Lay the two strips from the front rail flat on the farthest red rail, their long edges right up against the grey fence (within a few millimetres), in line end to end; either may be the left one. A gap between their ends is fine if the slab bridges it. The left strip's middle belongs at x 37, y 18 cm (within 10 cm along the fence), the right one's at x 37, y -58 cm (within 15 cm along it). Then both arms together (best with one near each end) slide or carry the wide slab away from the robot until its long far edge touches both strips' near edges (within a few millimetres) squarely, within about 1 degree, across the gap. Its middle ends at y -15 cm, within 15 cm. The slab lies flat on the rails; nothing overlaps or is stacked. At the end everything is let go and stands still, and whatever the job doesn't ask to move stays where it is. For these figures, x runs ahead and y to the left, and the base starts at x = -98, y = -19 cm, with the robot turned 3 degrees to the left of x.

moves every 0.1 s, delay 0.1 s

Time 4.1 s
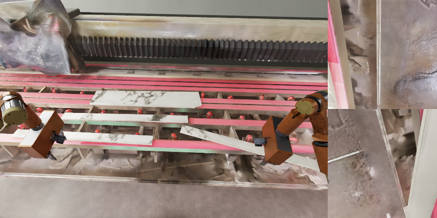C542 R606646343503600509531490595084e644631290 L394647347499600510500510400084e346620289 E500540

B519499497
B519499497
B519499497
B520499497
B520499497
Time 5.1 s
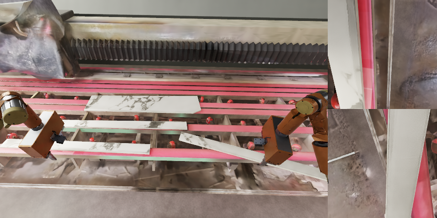C542 R606646343503600509531490595084e644631290 L394647347499600510500510400084e346620290 E500540

B519499497
B519499497
B519499497
B519498498
B519498498
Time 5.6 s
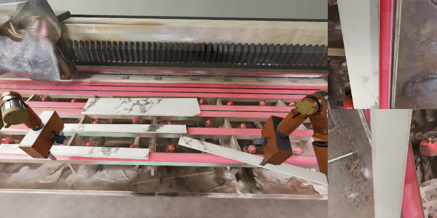C542 R606646343503600509531490595084e644631290 L394647347499600510500510400084e346620289 E500540

B519498497
B515499498
B510499499
hold
hold
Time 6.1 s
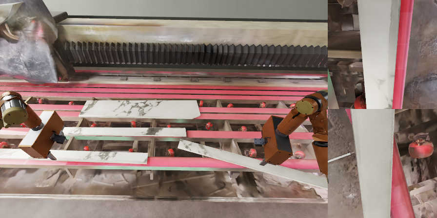C542 R606646343503600509531490595084e644631290 L394647347499600510500510400084e346620289 E500540

hold
hold
R501506499499500501500 L501506501499500500500
R501511498497500501500 L501512502498500500500
R501514497497500501500 L501513502497500500500
R501514497497500501500 L502513502497500500500
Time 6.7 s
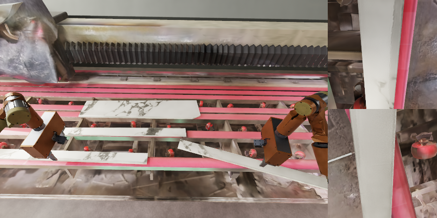C542 R606649343503600507531492595084e644632289 L393649348499600507500507400084e346620289 E500540

R501514497497500501500 L502514502497501500500
R501513498497500501500 L501514502497501500500
R501509498 L501508501
R501509498498500501500 L501508501498500500500
R501512498 L501513501
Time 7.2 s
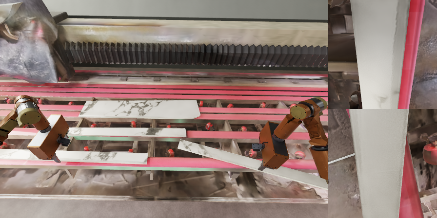C542 R607655342501600503531497595084e645633285 L394655349499600503499503400084e347621289 E500540

R501514498498500500500 L501514501498500500500
R500509499 L500509500
R500507500499500500495 L500506500
R500508500500500501495 L500508500
R500508499500500500495e496505493 L500509500499500500493
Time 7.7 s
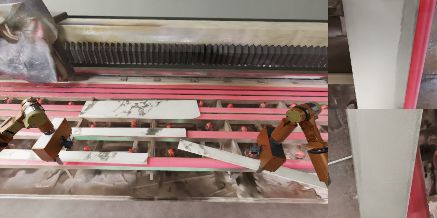C542 R607660341500600500530500595080e645635283 L394661349499600500499500400084e348622288 E500540

R501509499e496505494 L500509500499500500492
R500507500 L500506500500500500495
R500504500 L500504500
R500502500500500500460 L500502500500500500460
R500501500500500500460 L500501500500500500460
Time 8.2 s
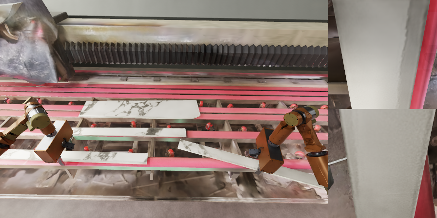C542 R607664341500600500530500595066e644636281 L394664349499600500499500400066e348623287 E500540

R500500500500500500460 L500500500500500500460
R500500500500500500460 L500500500500500500460
R500500499500500500460 L500500500500500500460
R500500500500501500460 L501500500500500500460
hold
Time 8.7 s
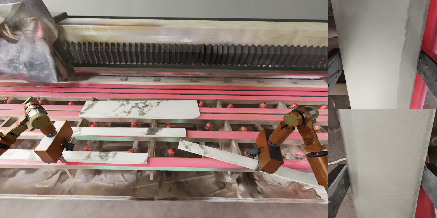C542 R607664341500600500530500595050e644636281 L394664349499600500499500400050e348623288 E500540

hold
R500496500 L500496500
R500492500 L500492500
R500490500500498500490 L500490501
R500489501500496500490 L501489502
R500488503500492500490 L501488503
R500487504500489500490 L502487504500499500490
R500486505500488501490 L503486505
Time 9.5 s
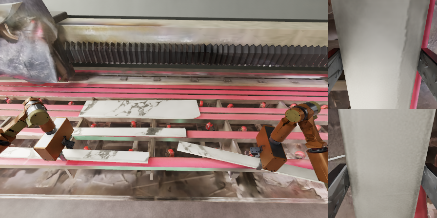C542 R606659341501600499522501598050e645634284 L396660349500600499498499400050e350622290 E500540

R500487505500489500490 L502486505501498500490
R500487505501488500490 L502487505
R500486505501488500490 L503487505
R501492504500494500490 L502492503
R500497502 L500497501
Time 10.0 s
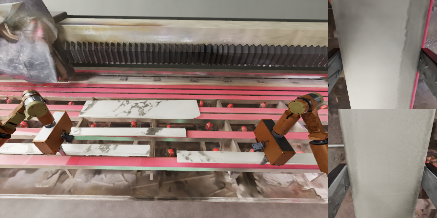C542 R606653343500600499500501600050e647630289 L397653352500600499501499400050e351620294 E500540

hold
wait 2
B505499500
B510499500
B515498499
B518498499
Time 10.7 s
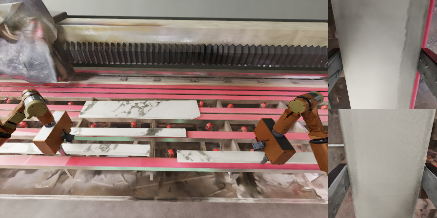C542 R606652343500600499500501600050e647630290 L397653352500600499501499400050e352620294 E500540

B519497500
B519497500
B519497499
B519497499
B519497500
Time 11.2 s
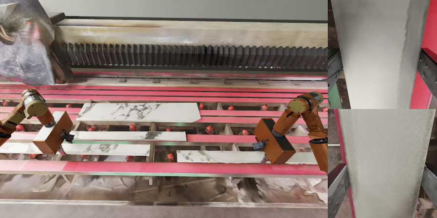C542 R606652343500600499500501600050e647630290 L397653352500600499501499400050e351620294 E500540

B519497500
B519497500
B519497499
B519498499
B519498500
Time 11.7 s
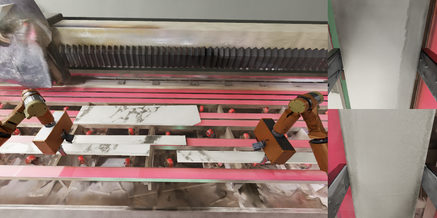C542 R606652343500600499500501600050e647630290 L397653352500600499501499400050e351620294 E500540

B519498500
B519497499
B519497500
B519497500
B519497499
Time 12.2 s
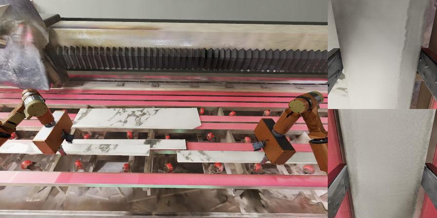C542 R606652343500600499500501600050e647630290 L397653352500600499501499400050e351620294 E500540

B519497499
B519497500
B520497500
B520497500
B519498500
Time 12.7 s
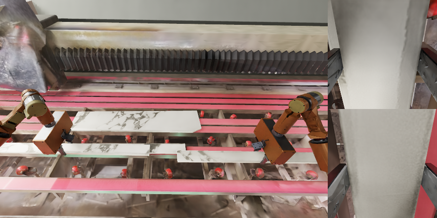C542 R606652343500600499500501600050e647630290 L397653352500600499501499400050e351620294 E500540

B519498500
B519498499
B519497499
B519497500
B519497500
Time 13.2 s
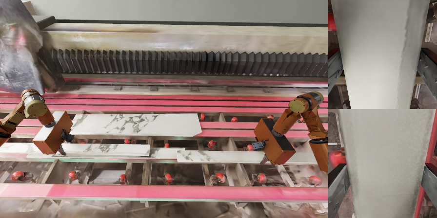C542 R606652343500600499500501600050e647630290 L397653352500600499501499400050e351620294 E500540

B519497499
B519497499
B519497500
B519497500
B519497499
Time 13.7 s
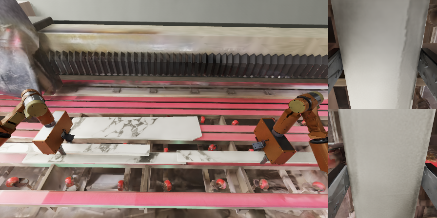C542 R606652343500600499500501600050e647630290 L397653352500600499501499400050e351620294 E500540

B519497500
B519498500
B519498500
B519498500
B519497499
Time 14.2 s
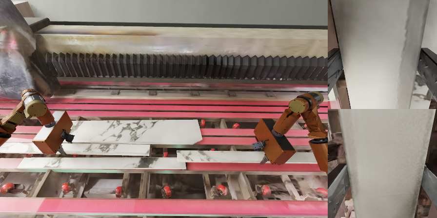C542 R606652343500600499500501600050e647630290 L397653352500600499501499400050e352620294 E500540

B519497499
B519497500
B519497500
B519497499
B519497500
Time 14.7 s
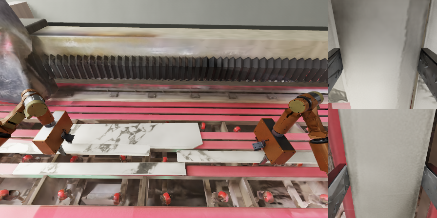C542 R606652343500600499500501600050e647630290 L397653352500600499501499400050e351620294 E500540

B519497500
B519498499
B519498499
B519498500
B519497500
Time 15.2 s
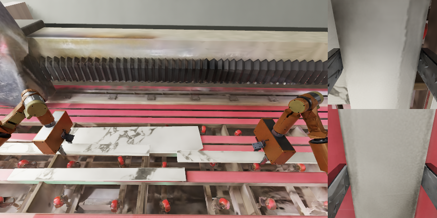C542 R606652343500600499500501600050e647630290 L397653352500600499501499400050e351620294 E500540

B519497500
B519497500
B519497499
B519497499
B519497500
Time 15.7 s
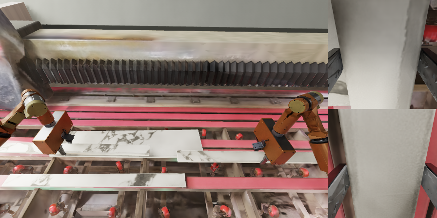C542 R606652343500600499500501600050e647630290 L397653352500600499501499400050e351620294 E500540

B519497500
B520497500
B520498500
B519498499
B519498499
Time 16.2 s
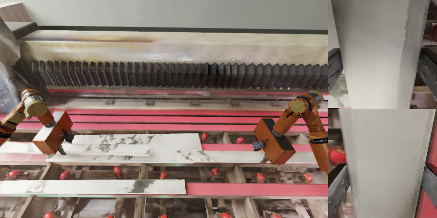C542 R606652343500600499500501600050e647630290 L397653352500600499501499400050e352620294 E500540

B519497500
B519497500
B519497500
B519497500
B519497499
